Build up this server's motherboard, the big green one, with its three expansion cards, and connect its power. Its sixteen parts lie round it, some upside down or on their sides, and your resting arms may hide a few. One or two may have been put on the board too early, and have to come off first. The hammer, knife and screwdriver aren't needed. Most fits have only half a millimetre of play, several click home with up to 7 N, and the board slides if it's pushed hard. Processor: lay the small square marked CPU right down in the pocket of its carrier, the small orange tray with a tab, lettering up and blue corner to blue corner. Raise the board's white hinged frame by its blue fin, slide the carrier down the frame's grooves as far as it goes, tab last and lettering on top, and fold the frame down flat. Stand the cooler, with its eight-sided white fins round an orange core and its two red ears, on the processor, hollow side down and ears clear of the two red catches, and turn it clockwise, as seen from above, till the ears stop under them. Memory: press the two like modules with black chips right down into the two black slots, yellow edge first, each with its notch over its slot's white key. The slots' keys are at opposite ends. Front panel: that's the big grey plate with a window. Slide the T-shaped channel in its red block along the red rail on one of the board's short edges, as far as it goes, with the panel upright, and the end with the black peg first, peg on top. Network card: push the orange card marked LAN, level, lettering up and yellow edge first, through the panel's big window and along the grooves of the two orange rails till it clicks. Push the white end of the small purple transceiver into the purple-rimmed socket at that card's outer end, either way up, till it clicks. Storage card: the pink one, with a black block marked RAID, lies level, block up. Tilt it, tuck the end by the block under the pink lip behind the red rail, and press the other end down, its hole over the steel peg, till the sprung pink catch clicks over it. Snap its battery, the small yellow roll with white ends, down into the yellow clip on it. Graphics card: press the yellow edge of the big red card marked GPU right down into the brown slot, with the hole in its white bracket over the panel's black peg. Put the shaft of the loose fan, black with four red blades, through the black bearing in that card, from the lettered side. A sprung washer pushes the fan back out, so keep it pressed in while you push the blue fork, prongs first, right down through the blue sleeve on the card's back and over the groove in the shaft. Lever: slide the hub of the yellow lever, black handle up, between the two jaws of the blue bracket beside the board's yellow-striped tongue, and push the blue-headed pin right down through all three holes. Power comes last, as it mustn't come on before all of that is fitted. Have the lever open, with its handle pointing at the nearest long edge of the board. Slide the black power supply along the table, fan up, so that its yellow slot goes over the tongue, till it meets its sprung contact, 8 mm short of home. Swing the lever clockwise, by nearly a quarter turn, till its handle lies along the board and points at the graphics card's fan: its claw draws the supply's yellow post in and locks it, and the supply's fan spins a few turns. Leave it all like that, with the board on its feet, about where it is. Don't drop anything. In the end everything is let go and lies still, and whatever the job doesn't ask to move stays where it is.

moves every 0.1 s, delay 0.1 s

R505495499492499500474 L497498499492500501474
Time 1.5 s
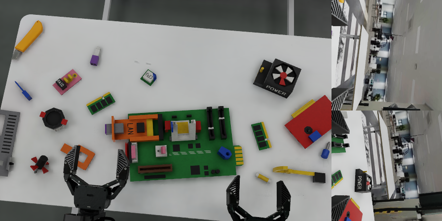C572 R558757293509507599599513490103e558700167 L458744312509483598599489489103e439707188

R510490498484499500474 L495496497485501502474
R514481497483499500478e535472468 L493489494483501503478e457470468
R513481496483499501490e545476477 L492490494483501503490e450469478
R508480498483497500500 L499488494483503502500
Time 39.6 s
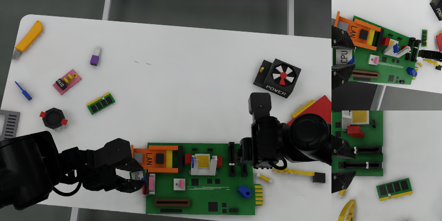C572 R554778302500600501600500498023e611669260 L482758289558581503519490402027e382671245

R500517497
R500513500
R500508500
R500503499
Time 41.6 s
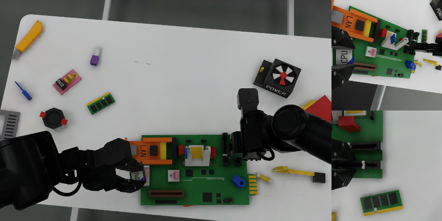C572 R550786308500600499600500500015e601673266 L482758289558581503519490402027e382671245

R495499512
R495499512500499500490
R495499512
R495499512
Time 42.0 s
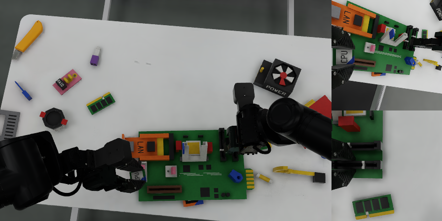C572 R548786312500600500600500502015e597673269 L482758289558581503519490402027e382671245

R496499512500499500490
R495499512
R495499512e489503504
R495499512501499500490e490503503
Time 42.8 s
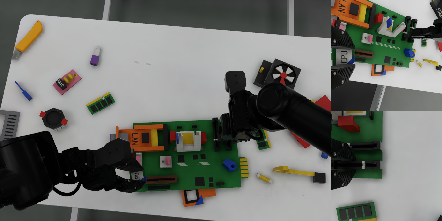C572 R544786320500600499600500504015e588674273 L482758289558581503519490402027e382671245

R495499512
R495499512
R496499512501499500490
R496499512
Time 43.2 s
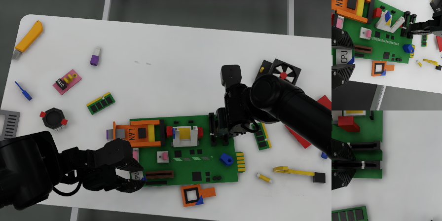C572 R542786324500600499600500505015e582673276 L482758289558581503519490402027e382671245

R496499512
R495499512500499500490
R497499508
R500499504
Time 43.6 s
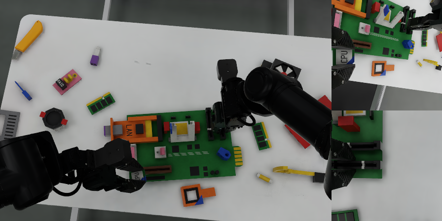C572 R540786328500600499600500507015e577673277 L482758289558581503519490402027e382671245

R501499501501500500514
R501499501501500500508
R501499501500500500506
hold
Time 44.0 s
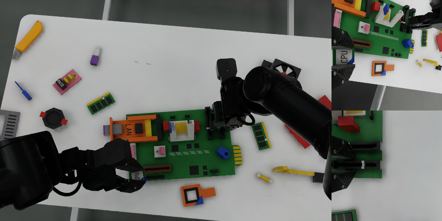C572 R540786328500600500600500507022e576673278 L482758289558581503519490402027e382671245

hold
hold
R499489500
R500480500
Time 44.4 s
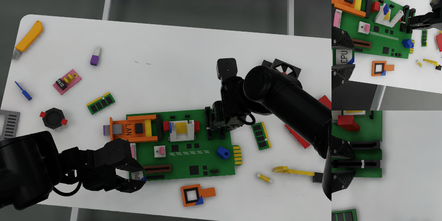C572 R540785328500600499600500507022e577672278 L482758289558581503519490402027e382671245

R500475502
R500474502
R499484502
R500494502
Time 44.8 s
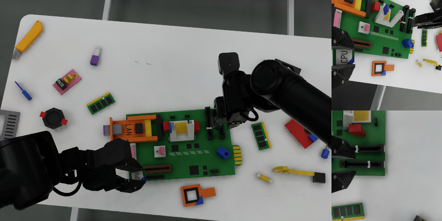C572 R540777328500600499600500507022e582669278 L482758289558581503519490402027e382671245

hold
hold
L513507497
L526514494500501500490
L530515491
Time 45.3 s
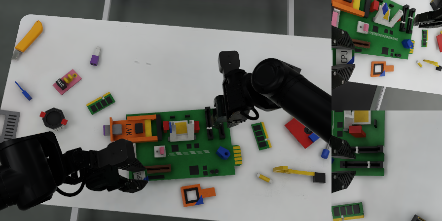C572 R540776328500600500600500507022e583669278 L485760288558581503519490402027e384674245

L529515492
L530516493500501501490
L529515492
L529514492
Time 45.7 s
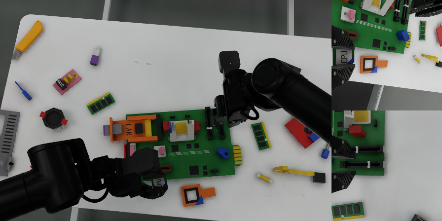C572 R540776328500600500600500507022e583669278 L498766285558581502518490402027e392685248

L530516492500501500490
L529515491
L526515493
L523515494500501501490
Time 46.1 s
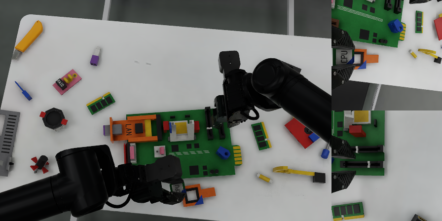C572 R540776328500600500600500507022e583669278 L509772282558581501517490402027e401693250

L521512494
L516510496
L510507497
L504508498
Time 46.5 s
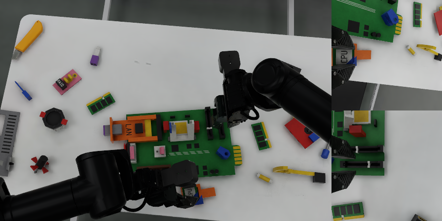C572 R540776328500600500600500507022e583669278 L517776280558582501516490402027e408698251

L501510499
L501511499
L501509498
L501508498
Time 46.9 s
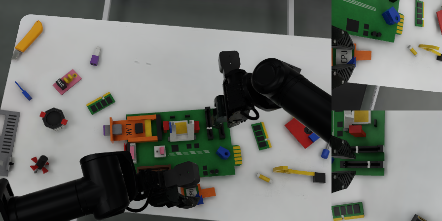C572 R540776328500600500600500507022e583669278 L518780281558582501516490402027e410700251

L500508498
L501509498
L501506498
L500503498
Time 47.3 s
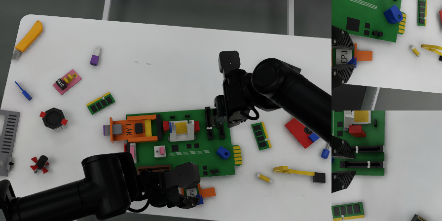C572 R540776328500600500600500507022e583669278 L518783281558582501516490402027e410700250

L500501498
L500501498
hold
hold
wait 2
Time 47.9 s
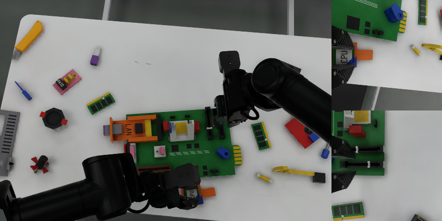C572 R540776328500600500600500507022e583669278 L518783280558582501516490402027e411700250

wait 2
L500501500
L501501501501501499490
L501503501
L499506500
L497506501
L497504501
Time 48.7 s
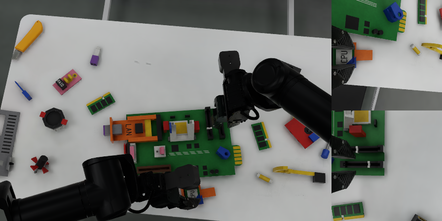C572 R540776328500600500600500507022e583669278 L519784280558581501515491402027e411700250

L497503502500500501490
L496502502501500502490
L497501502502500504490
L498502501503500505490
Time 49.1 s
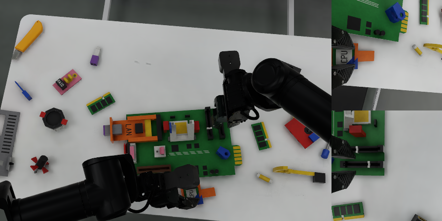C572 R540776328500600500600500507022e583669278 L518785281557582502515492402027e411701250

L500501500503500504490
L500501500503500504490
L500501500503500505490
L500501499503500505490
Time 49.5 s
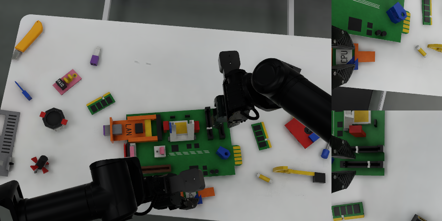C572 R540776328500600500600500507022e583669278 L518786281552585506516497401027e413702251

L501502499502500503490
L501504499
L500503499
L498503499
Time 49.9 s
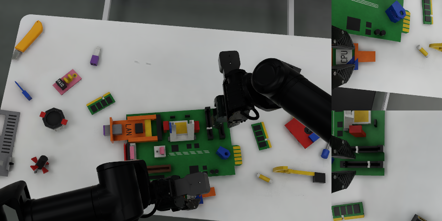C572 R540776328500600500600500507022e583668278 L518786281549587508516500401027e415703251

L497503499
L497503499
L497503499
L498503499
L498503499
L497503499
R499495497501492501500 L498502499
R499489494502484502500 L499501500
R498486491502482502517 L499501500500501501514
R497487488502482502517 L499501500500501500510
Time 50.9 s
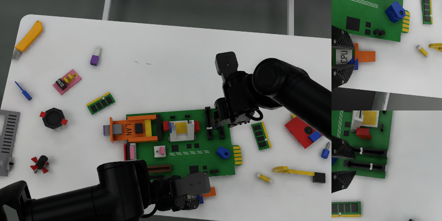C572 R540773327498600501598501521024e585666278 L519786281549587508516500401028e415703251

R497490485502482503513 L492488499500500500507
R497491484501483503505 L484474499
R498494488501489502500 L488475501
R497495488501489501500 L489474506
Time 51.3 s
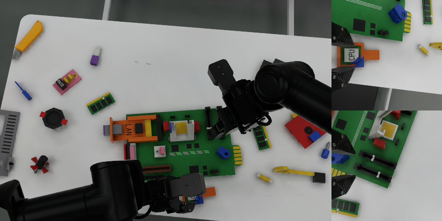C572 R539769322494600503590504543038e591663277 L515781280548587507515500401036e412701251

R497496485501487502500 L486471509
R497496485501488502500 L487471513
R498496485501489502500 L489474521
R497497483501488502500 L490475527
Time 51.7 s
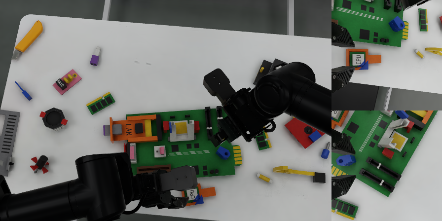C572 R538767317492600504582505557038e595661276 L509772282548587507515499401036e407697252

R497497483501488502500 L489475532
R497498482501487501500 L489475531
R498498482501487501500e509502494 L489475531
R497498482501487502500e510503493 L489476531
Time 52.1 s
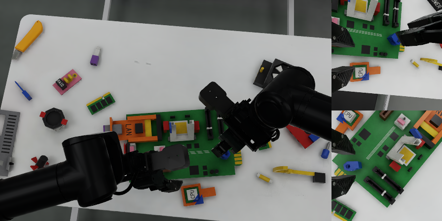C572 R537766311489599504570505571038e599660274 L505763292549587507515499401036e404692257

R495500478501486503500 L493485520
R495501473501483503500 L497494509
R496502471501481503500
R496502472501481503500
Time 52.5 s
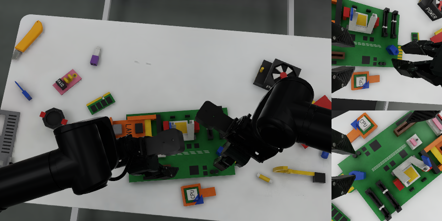C572 R536766303485599504553505585038e603660271 L503758298549587508515500401036e403689260

R495504474501482503500
R496505474501482502500
R497506475501481502500
R497507477501481503500
